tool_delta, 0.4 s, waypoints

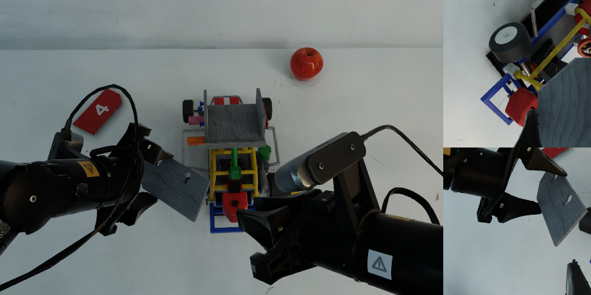R 37 364 145, -66 60 45, 73 36 59, 21. L -94 456 239, 42 77 48, 35 -63 69, 61. Camera 684, 0 85 53, 100 0 0

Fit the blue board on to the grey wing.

R500500500500500500500 L465524475478490486460
